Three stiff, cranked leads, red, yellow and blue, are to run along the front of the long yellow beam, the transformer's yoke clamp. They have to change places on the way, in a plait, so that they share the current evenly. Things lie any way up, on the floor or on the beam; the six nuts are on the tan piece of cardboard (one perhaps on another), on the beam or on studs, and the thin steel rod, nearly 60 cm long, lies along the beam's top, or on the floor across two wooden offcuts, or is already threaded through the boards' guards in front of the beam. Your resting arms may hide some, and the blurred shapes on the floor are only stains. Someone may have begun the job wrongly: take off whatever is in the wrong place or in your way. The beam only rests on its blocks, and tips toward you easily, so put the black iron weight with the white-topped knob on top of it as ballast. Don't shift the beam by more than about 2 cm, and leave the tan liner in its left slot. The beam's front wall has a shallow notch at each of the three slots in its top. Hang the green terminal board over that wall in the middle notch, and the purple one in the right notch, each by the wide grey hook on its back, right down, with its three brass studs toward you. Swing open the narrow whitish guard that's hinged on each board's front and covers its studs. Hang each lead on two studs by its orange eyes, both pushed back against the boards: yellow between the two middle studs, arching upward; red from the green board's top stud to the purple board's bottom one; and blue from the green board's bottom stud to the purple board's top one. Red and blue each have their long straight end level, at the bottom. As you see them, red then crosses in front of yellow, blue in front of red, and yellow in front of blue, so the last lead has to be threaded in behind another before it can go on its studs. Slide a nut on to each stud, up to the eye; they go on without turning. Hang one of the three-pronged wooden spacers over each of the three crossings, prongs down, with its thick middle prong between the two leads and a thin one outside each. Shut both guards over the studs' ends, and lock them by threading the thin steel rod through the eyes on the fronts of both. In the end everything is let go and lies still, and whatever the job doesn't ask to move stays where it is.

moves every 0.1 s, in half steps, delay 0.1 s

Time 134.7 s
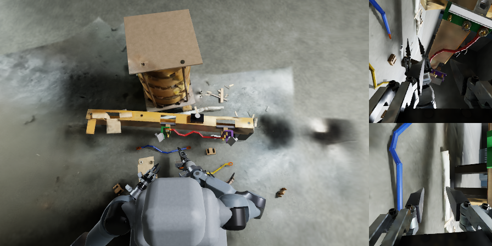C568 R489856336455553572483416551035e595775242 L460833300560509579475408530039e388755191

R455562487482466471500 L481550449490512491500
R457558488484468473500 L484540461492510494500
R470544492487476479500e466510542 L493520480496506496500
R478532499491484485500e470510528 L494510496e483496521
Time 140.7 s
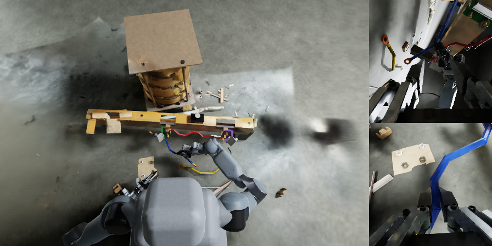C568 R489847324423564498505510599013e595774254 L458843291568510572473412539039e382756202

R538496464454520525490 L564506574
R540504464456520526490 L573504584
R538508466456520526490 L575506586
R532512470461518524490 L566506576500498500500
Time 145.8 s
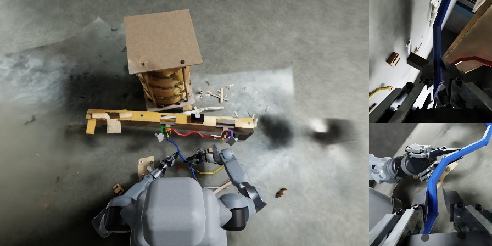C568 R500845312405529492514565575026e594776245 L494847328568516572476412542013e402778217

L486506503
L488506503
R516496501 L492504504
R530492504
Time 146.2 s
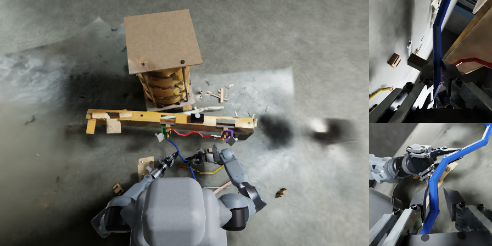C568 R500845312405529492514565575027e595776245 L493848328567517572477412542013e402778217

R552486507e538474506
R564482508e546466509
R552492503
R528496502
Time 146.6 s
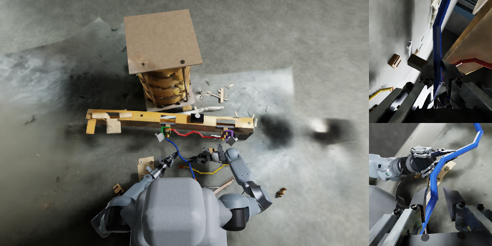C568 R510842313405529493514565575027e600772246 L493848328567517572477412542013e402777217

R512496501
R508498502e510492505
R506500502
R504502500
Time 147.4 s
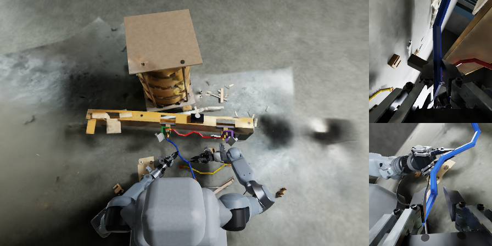C568 R512842313405529492514565575027e602770247 L493848328567517572477412542013e402777217

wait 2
R519500483 L496504492502510508490
R538500466 L493510484501518518490
R555504449 L487512477502528532490
R559502441 L490508471504534538490
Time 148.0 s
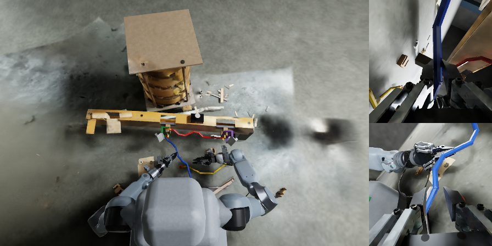C568 R517842309405529493514565575027e605768244 L491850326571524566490411543013e397775219

R549502449e539462478 L487502473506536540490
R536502462e535466490 L492500471508538543490
R517502475 L493496474509538545490
R503502488 L493492476511538545490
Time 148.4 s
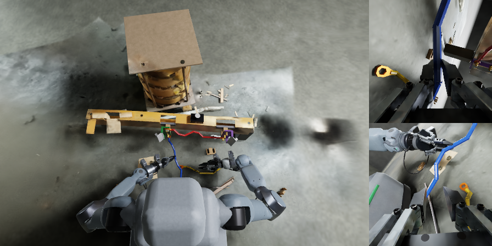C568 R526842301405529493514565575027e611762240 L487853321575543550524411539013e386768224

R496500496 L499486478514536543490e473476520
L501484478516536543490e481482517
Re511488511 L505476480518534541490
Re513486513 L505472484520534541490
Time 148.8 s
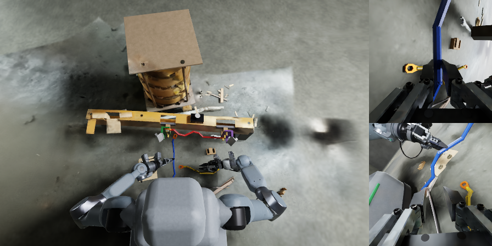C568 R527842300405529493514565575027e612761240 L484853316566567535565426517013e379763230

R502502496 L513468485524532541490
L519462489528532540490
L529456492530532538490
L532452500532530536490
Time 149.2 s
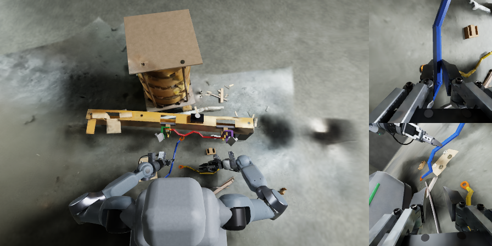C568 R527842300405529492514565575027e613760241 L483848314549580535587451488013e378762235

Re511486513 L550444507536528532490
Re511486515 L555442513540528530490
L567440520541528526490
L573440528543528526490e539526560
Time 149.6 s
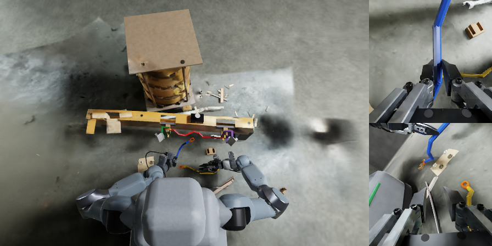C568 R527842300405529492514565575027e614759242 L490837318537579549590482461013e383766241

L584440539545526523490e548528575
L594442545547528523490
L601450556547526523490
Re509488513 L609454564547526521490
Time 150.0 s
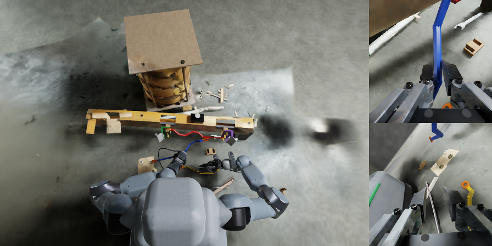C568 R526842299405529492514565575027e615758243 L507825328534565567582515444013e394772255

Re509488513 L601464562541522518490e571506594
L589474557535518516490e565494592
L568480546525514511490
L548488535518510509490
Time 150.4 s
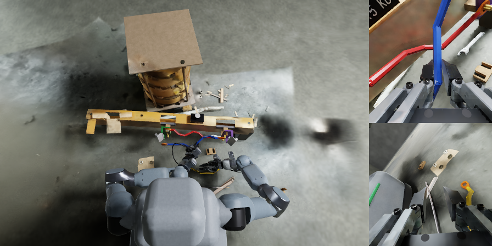C568 R527842300405529492514565575027e615757244 L526817340538549578570540441013e407774271

L525494517510506505490
L510498505
hold
hold
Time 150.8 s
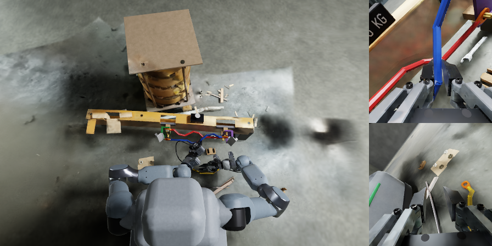C568 R526842299405529492514565575027e615757244 L531816343540546579567545441013e411773276

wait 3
L508500506
L513500515
L511498517
L503498514e502482530
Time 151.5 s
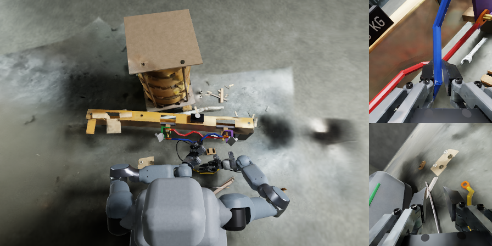C568 R527842300405529492514565575027e616757244 L532816345540546579566546440013e413773277

L501496510e498478534
L502490508
L502500504
L502508504
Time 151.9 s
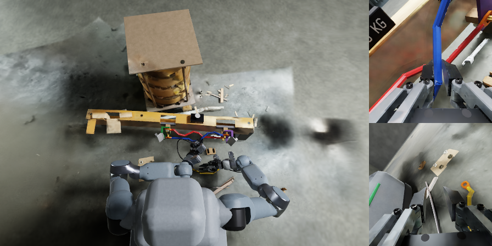C568 R527842300405529492514565575027e616757244 L532816347540546579566545441013e413770281

L502504508e501484524
L502498508e500478530
L501496512
L501498514
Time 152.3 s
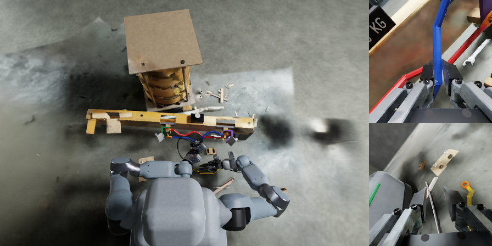C568 R527842300405529492514565575027e616757244 L533816348540546579567545441013e413768284

L501498512
L501498514e503482524
L503498516e502478528
L501498516
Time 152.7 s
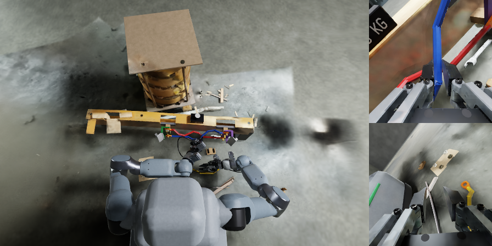C568 R527842300405529492514565575027e616757244 L533816351540546579567545440013e414766287

L500500508
L500498506
L500498506
L500498506
L498498506
L498498506
L498498504
L498498504
L498498504
L498498504
L498498504
L500498504
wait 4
L498500502500500500524
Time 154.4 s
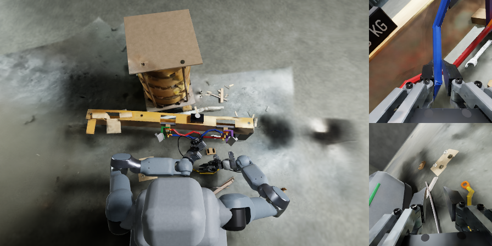C568 R527842300405529492514565575027e616757244 L533816352540546579566545440013e414765289

L498500502500500500524
L500500500500500500519
L500506492500502500506e500494508
L500506492e500492508
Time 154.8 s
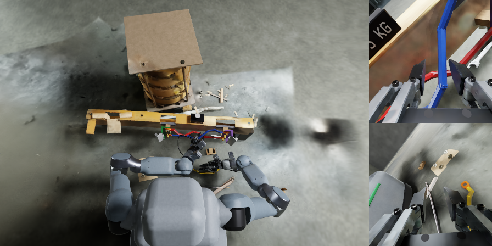C568 R527842300405529492514565575027e616757244 L533815353540545580567545441034e414765290

L500504496
L495496486
L489488475
L484482459
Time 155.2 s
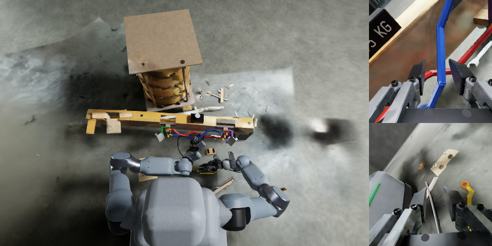C568 R527842300405529492514565575027e616757244 L532815351540545580566546441035e413764290

L481478449
Re507490510 L488484457e485484509
Re507490510 L496492472e495480520
R487494511496508504500 L477504485494502502500
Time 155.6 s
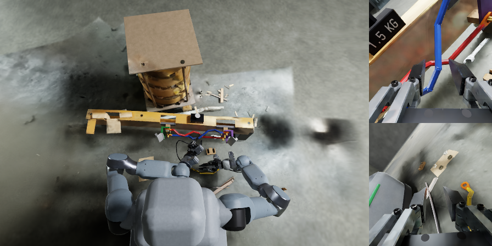C568 R526842300405529493514565575027e616756245 L528812344540545580566545441035e409762289

R471484524492520508500 L453522483488500503500
R448474535487530515500 L421540479484498505506
R437466543483536519500 L406550471478498507506
R431464546481542521515 L392556468476496507505e421450481
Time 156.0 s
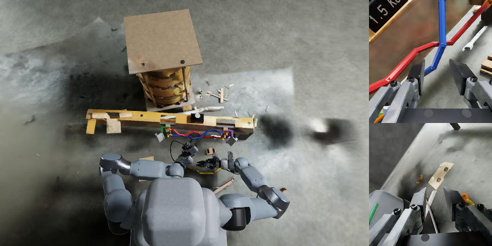C568 R520838307403523507522571567027e615758241 L516818340538554575566541437039e400758287

R431462546481544523515 L392554468476498507500e423444480
R429462542481544523510 L388556468473498509500
R429462544481544523500 L386556469473496509500
R431460544481544523500 L387556472476496507500
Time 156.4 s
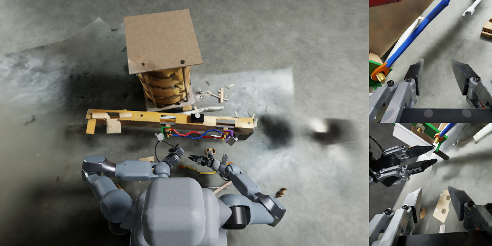C568 R508831320408511537530583548042e610763232 L493830334533570564565532431042e384748281

R431460544479544523500 L387558472476496507500
R429458546479544523500 L384560469473496509500
R429456546481544525500e421548443 L383558471473496509500
R429456546483544525500e405550445 L381558475473496509500
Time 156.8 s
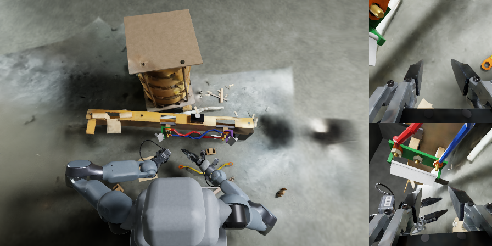C568 R495823331424506564529592525042e599770222 L470842327528582549565522427042e372737274

R431460548481544525500 L379560475473496511500
R435462542483538521500 L377560475475494511500
R442466537485532519500 L377560473475494509500
R452476525487524515500 L377562473475494509500
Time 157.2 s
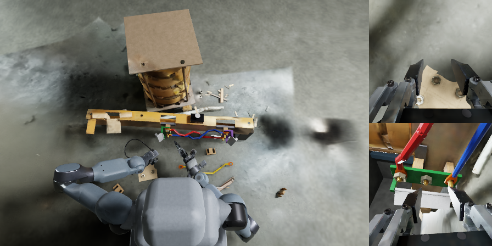C568 R485817341444505582521597508042e582779213 L450852322523591535565512425042e366730268

R459482518491516512500 L375560477475496511500
R476492507496508506500 L389554480477496509500
R484498499 L401546484481496509500
R492502498e519500521 L427536488488496507500
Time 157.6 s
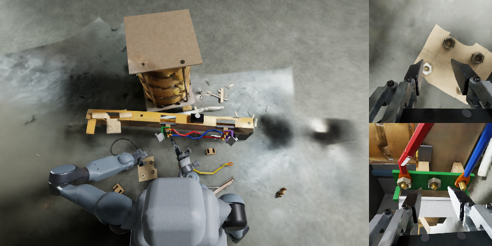C568 R479813346455506589514599500042e570782212 L425865315516597516567501426042e364726266

R490500497e523500523 L444526493492498506500
R490500495 L474514495
R494500498 L492504502
hold
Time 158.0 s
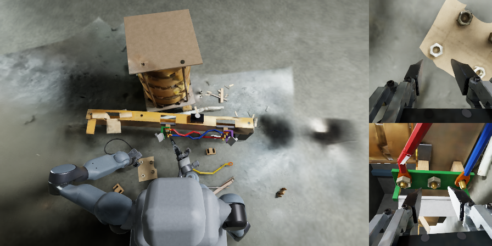C568 R479813346455506589514599500042e572783214 L416870313513599511568499427042e364725266

hold
hold
hold
hold
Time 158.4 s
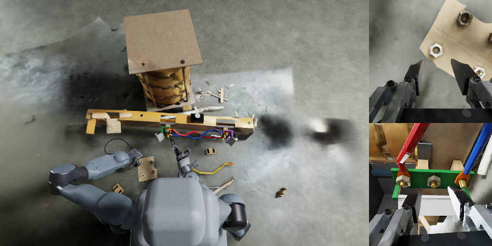C568 R478813346455507589514599500042e572783214 L416870313513599511568499427042e364726266

hold
hold
R489502515 L504530504500504500500
R478502533500500498500 L508560506500508500500
R482500527 L502546498
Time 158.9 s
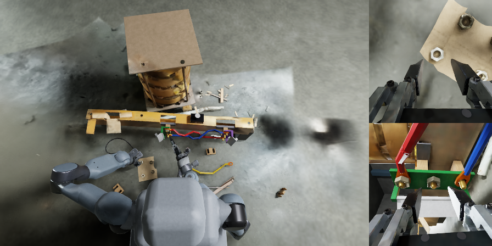C568 R477813348455507589514599499042e572783216 L417873315514598512566499425042e365727268

R487500521 L494530494
R485506521e502508536 L498528500
R482502529e501508544 L504532500
R482502529 L500532500
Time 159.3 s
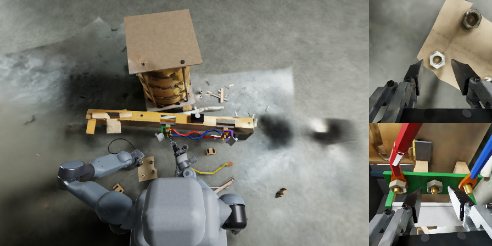C568 R474813353455507589514599499042e570785221 L418880315514598511565499424042e369732272

R491504518500500500469 L498520498498500500469
R494502504498500500469 L498508496498500500469
R496502498498500500479 L498504498500500502479
R496500498500500500488 L500502496500500502487
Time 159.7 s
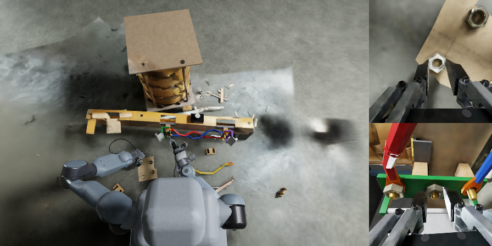C568 R473814356455508589515599499025e569786225 L418883316514598511565499424025e370734273

R496500498500500500487 L500502494500500500487
R496500498500498500488 L500502494500500500487
L498502496
L498500496
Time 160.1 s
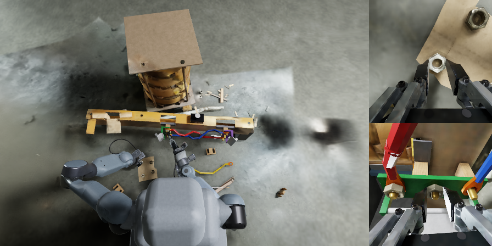C568 R473814356455508589515599499025e569786225 L418883316514598511565500424025e370734273

L498500496
hold
R498500494 L498486498
R499498490 L498474498
R499498490 L500476508
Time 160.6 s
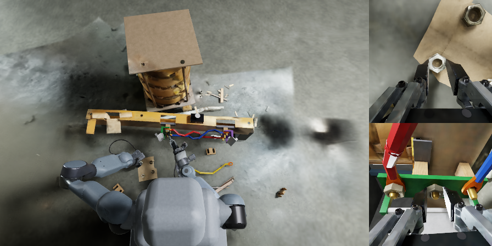C568 R473814356455508589515599499025e570786225 L418882314513599510565499424025e370734272

R497498486e516496507 L503480512
R497498480e520496507 L501482510
R497498482 L499484512e498484508
R497498484 L499486512e499484510
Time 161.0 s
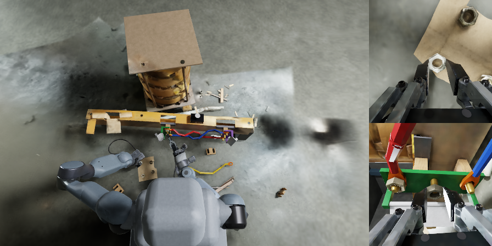C568 R472814353455508589515599499025e572785225 L418879314513599510565499424025e368731271

R499500482 L501486510
R503498484 L504486508
R507500488 L500486508
R506498494e510498507 L500490508
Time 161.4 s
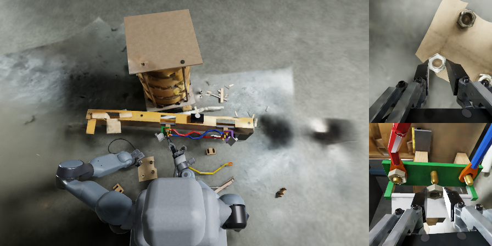C568 R471814349454508588515599499025e573785224 L418877314513599510565499424025e368729272

R506500500e510498509 L499494510
R504496504 L499496510
R506496504 L500498508
R506498504 L500498508
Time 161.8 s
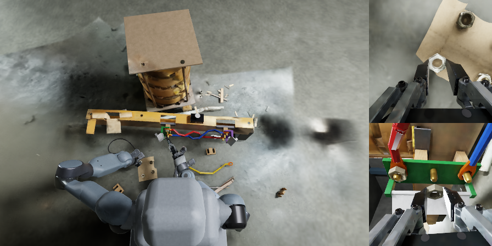C568 R471814348454508588515599499025e574784224 L418876314513599510565499424025e368729272

R506498504 L500498508
R506498504 L500498508
R504498504 L500498506
R504498502
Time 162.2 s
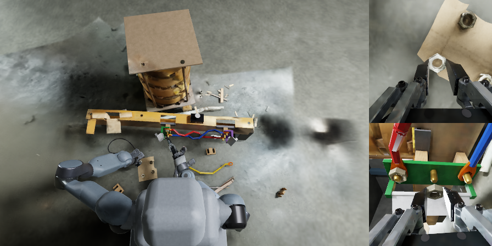C568 R472814348454508589515599499025e574784224 L418876315513599510565499424025e367729272

hold
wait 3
R521504485501502490490 L504480506512502501490
R542508468499502480490 L507462512524506503490
R567514448498500466490 L523438511536510506490
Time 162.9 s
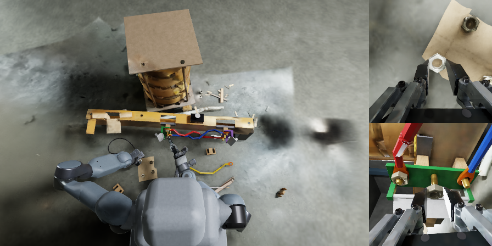C568 R475814347456510589520598499025e577783223 L418873317512598517564506423025e366728270

R586512439497498456490 L543424512546512507490
R598510439497498450490e583444451 L568420504550514505490
R599506444497500448490e569442448 L582420501550516507490
R607512454497502450490 L594424501550516507490
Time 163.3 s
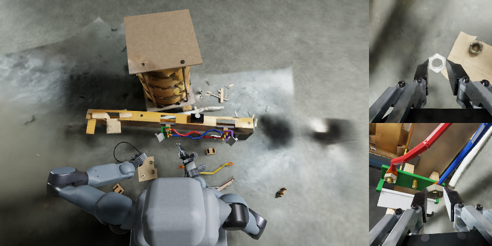C568 R494818336462526589552585498025e594773217 L425857324508586551556538426025e363726264

R608512464497500448490 L602430504550516505490
R608514474497500446490 L606442506550516507490
R605510482497500448490e547448489 L601448512550514509490e547588515
R607512494497500448490e541454492 L599458522552514509490e557594513
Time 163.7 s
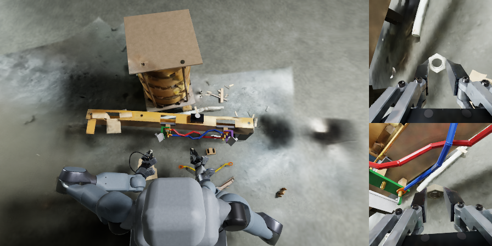C568 R517821330476540588581558496025e607762214 L445841328511559580545568443025e369737267

R612514502497500448490 L588464531551512511490
R613514512499500446490 L578472538551512513490
R613514520499500446490 L571476546553512513490
R612514532497500446490 L551488547549510513490e563570490
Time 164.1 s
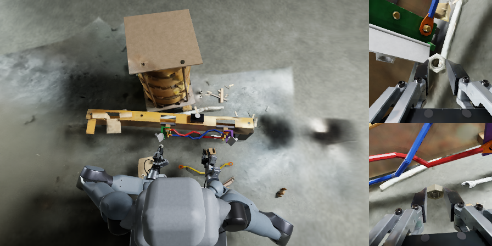C568 R540825331493548587597522495025e614754215 L464831336516525595535589471025e382755271

R616512545499500446490e511492519 L539494546543508512490e553562477
R601508548501502454490e505500516 L516504539529502512490
R592512543498502460490 L512502531524502507490
R568508538500500468490 L503500514512502505490e513522477
